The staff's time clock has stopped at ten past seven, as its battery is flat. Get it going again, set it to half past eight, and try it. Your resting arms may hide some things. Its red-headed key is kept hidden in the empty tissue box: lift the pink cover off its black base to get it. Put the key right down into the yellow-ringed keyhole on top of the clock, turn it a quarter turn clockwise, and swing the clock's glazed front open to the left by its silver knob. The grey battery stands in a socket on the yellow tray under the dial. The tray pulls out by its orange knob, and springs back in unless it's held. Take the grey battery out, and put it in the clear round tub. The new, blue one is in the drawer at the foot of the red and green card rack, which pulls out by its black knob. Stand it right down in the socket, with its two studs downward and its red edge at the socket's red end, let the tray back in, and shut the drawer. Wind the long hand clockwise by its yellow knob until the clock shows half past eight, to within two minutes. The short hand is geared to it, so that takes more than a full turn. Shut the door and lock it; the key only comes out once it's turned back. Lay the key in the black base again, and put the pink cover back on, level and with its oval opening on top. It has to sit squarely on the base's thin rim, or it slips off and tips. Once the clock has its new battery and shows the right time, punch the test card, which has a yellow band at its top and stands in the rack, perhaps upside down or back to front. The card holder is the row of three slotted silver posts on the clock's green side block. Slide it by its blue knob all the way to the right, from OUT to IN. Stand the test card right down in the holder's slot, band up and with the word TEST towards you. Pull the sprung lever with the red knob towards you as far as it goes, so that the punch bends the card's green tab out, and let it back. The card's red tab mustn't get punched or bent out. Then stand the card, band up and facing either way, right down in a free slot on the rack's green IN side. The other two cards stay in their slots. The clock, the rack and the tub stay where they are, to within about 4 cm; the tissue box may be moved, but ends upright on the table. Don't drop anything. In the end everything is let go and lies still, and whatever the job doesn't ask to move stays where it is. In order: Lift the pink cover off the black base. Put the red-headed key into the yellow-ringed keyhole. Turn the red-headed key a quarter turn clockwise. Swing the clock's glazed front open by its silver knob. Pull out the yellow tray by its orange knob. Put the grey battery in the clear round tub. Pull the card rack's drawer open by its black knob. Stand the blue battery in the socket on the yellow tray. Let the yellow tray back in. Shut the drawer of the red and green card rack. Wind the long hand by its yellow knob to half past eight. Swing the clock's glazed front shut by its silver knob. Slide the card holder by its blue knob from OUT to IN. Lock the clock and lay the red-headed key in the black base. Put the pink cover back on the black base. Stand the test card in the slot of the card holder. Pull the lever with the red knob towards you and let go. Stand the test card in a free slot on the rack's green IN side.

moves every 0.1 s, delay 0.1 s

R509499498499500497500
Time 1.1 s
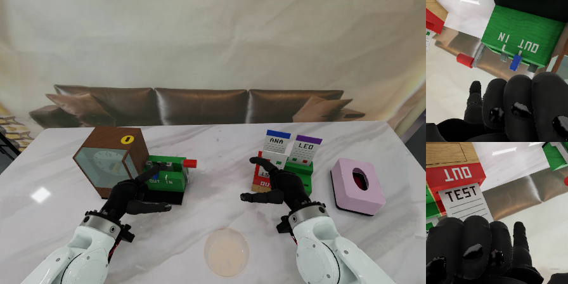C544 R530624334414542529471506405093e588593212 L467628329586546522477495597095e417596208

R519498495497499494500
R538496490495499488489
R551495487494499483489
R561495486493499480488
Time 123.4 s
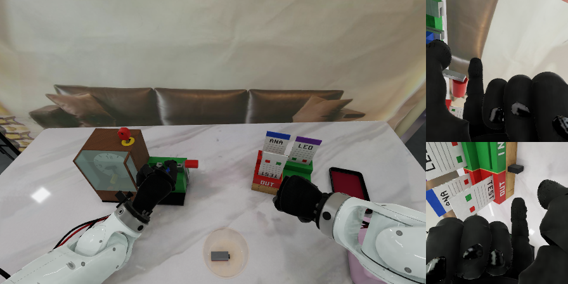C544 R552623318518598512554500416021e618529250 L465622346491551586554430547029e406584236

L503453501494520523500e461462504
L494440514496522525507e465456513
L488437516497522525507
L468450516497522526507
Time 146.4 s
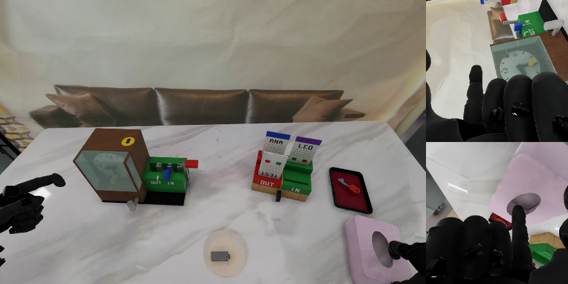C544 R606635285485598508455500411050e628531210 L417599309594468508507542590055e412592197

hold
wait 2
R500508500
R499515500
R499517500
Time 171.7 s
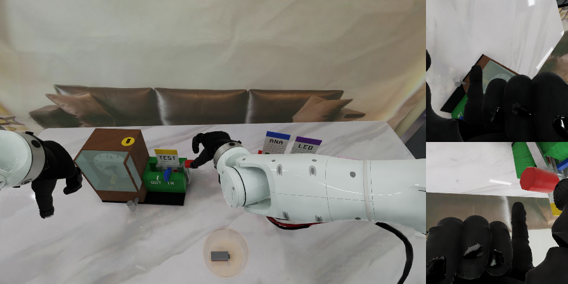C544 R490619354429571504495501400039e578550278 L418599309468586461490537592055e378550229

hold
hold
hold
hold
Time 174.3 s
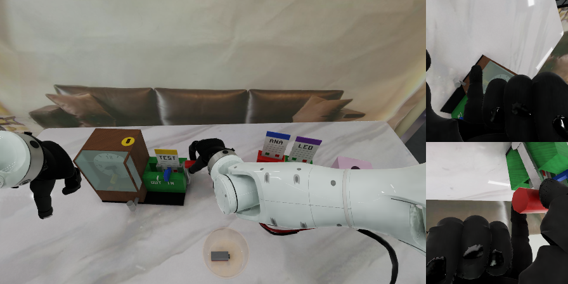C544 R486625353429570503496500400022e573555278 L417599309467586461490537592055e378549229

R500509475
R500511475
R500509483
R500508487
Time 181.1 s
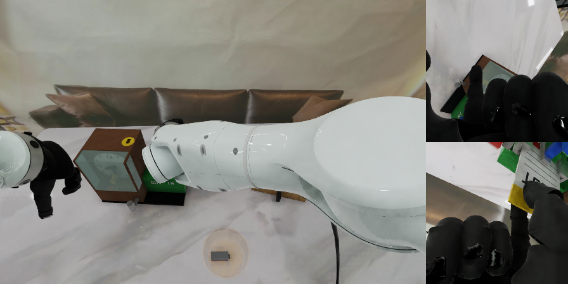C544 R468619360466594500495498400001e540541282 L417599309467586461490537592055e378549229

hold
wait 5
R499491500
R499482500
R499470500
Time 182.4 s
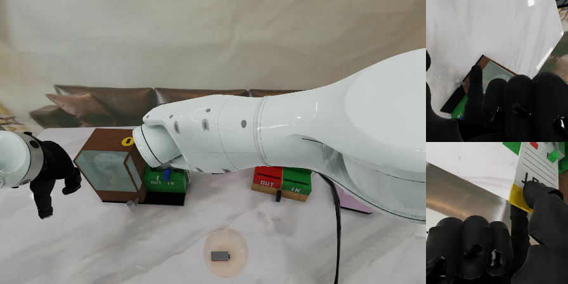C544 R467605360466594500495498400001e543531283 L417598309467586461490537592055e378549229

R500471501
R501484501
R501493501
hold
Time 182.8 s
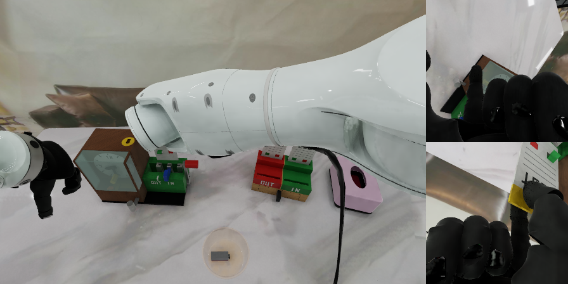C544 R467596360466594500495498400001e545525284 L417598309467586461490537592055e378549229

hold
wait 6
R507500506
R515500513500501501500
R536500518501503502500
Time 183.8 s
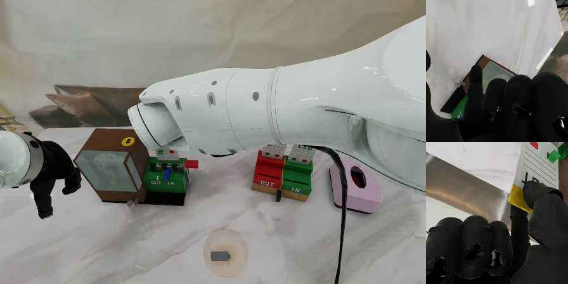C544 R470596362465594499495498400001e549525284 L417598309467586461490537592055e378549229

R552501520501504502500
R565502510500505503500
R569501502501504503500
R571502493501504503500
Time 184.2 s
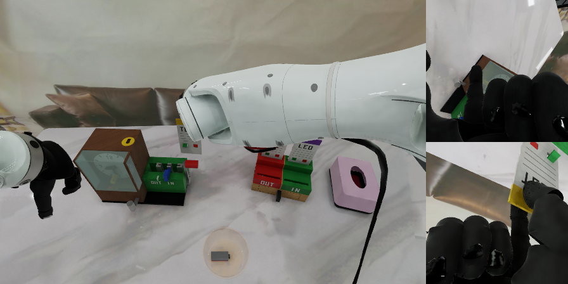C544 R490596367462592502490498401001e562524284 L417598309467586461490537592055e378549229

R570502489500504503500
R570501485500505503500
R570500484501505503500
R569501482501504503500
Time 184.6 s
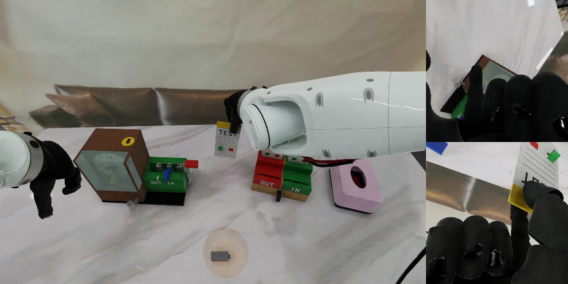C544 R518597363458591506483498401001e586522278 L417598309467586461490537592055e378549229

R569502481500504503500
R569502480500505503500
R568501480501505503500e546505457
R567501480501504503500e542507454
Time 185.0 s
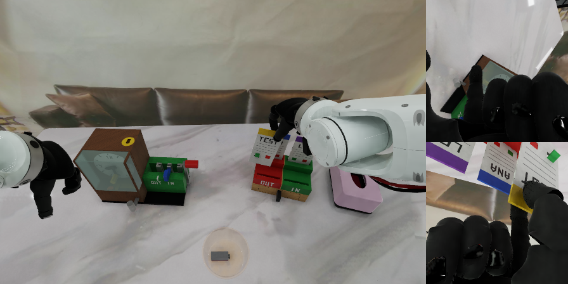C544 R549597354455589510477499403001e608521262 L417598309467586461490537592055e378549229

R566502480500504503500
R554506484500503502500
R541508488
R521514493
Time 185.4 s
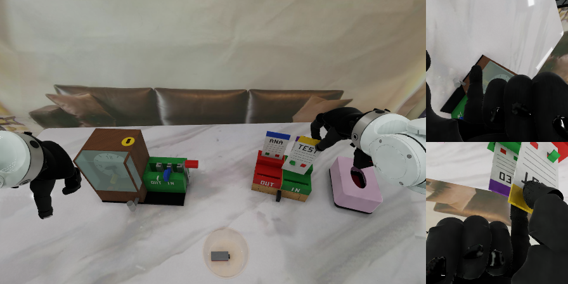C544 R570599348452587511475498403001e619524249 L417598309467586461490537592055e378549229

R509519498
R501515499
R500508499
R500502501
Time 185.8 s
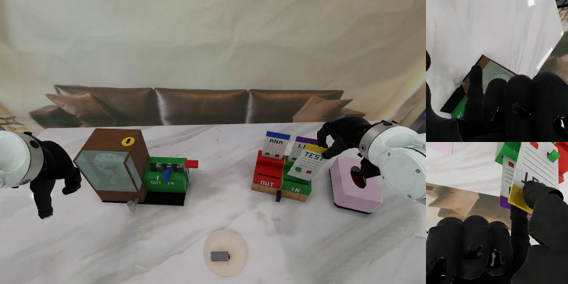C544 R573604347452587511474498404001e620525247 L417598309467586461490537592055e378549229

hold
hold
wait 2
R499505500
R499510501
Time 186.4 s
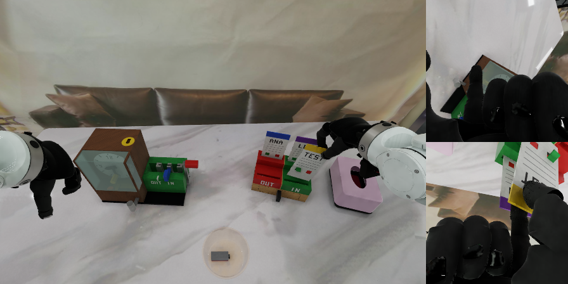C544 R572604348452587512474499403001e619525248 L417598309467586461490537592055e378549229

R499513500
R500512500
R500511500
R500510500
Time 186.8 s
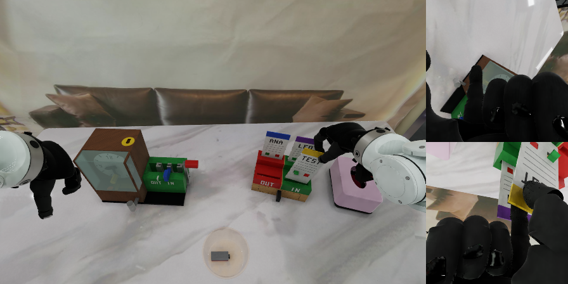C544 R572608348452587512474499403001e618527249 L417598309467586461490537592055e378549229

R503506499
R505503498
R501503500499501496500
R495505502497501492500
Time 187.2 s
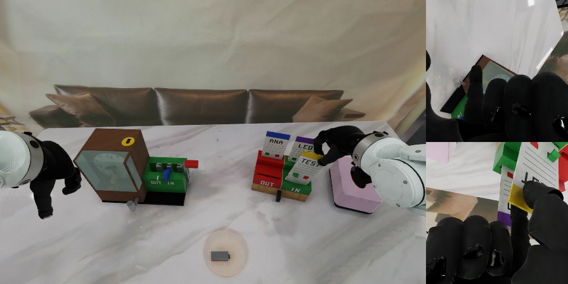C544 R573611348454588511473498404001e617527251 L417598309467586461490537592055e378549229

R489505503497500492500
R489503503498499493500
R491503502498499494500
R495501501499500497500
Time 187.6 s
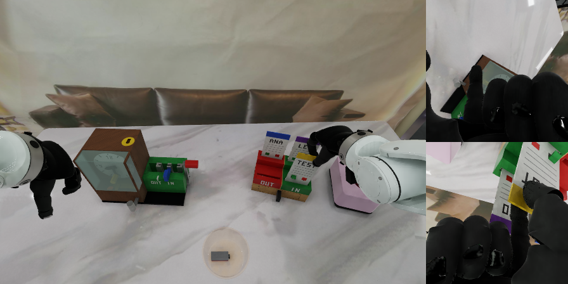C544 R570613348462592508473498404001e615526255 L417598309467586461490537592055e378549229

R498503500
R500506500
R500508500
R501507500
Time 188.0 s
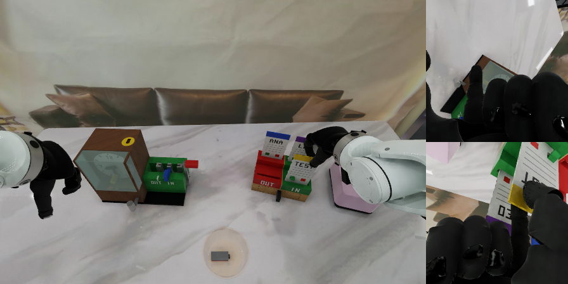C544 R569614349464593508473498404001e613527257 L417598309467586461490537592055e378549229

R500503500
hold
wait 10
R505501498500500499526
R509501496500500499526
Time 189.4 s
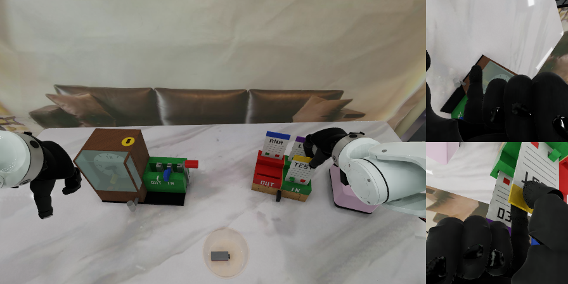C544 R569615349464593508473498404004e613527257 L417598309467586461490537592056e378549229

R510490497500500500516
R507477500
R503467495502500500513
R501465486502500500513
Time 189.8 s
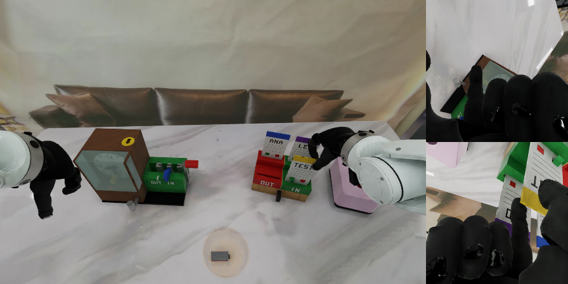C544 R572612346465593507473497404025e616525253 L417598309467586461490537592056e378549229

R495466470502499501530
R490467458502500501525
R489474462501500501513
R490479474
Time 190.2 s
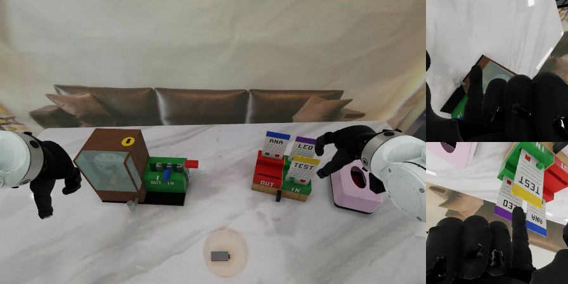C544 R571601333465594507473497404056e622522241 L417598309467586461490537592056e378549229

R496487489
R498493498
R500496502
R500497502
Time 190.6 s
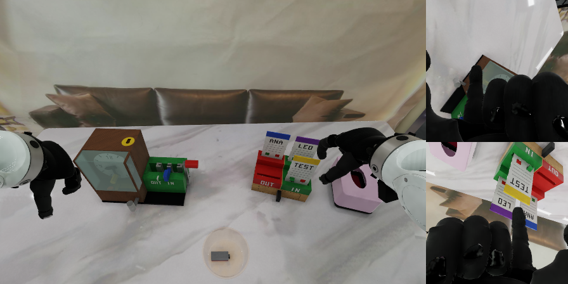C544 R569598328465593507473497404057e624522236 L417598309467586461490537592056e378549229

R500497502
R500497502
R500498501
hold
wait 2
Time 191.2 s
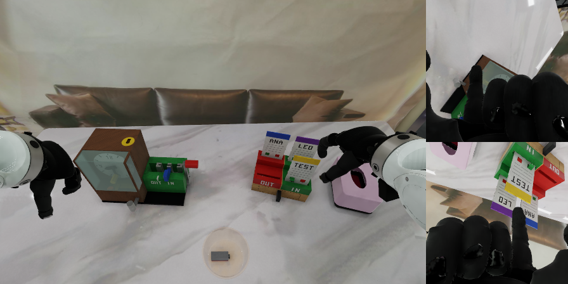C544 R569597329465593508473498404057e624522236 L417598309467586461490537592056e378549229

hold
hold
hold
hold
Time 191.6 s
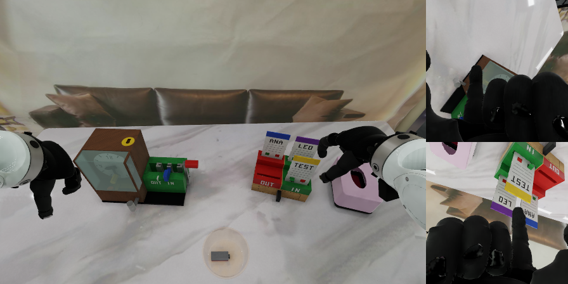C544 R569597329465593508473498404057e624522236 L417598309467586461490537592056e378549229

hold
hold
hold
hold
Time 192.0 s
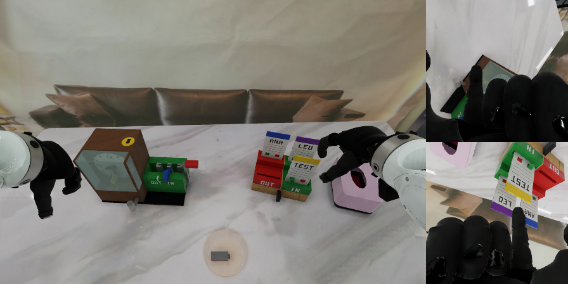C544 R569597329465593508473498404057e624522236 L417598309467586461490537592056e378549229

hold
hold
hold
hold
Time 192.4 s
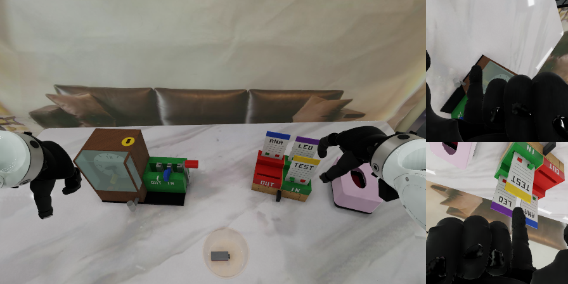C544 R569597329465593508473498404057e624522236 L417598309467586461490537592056e378549229

done
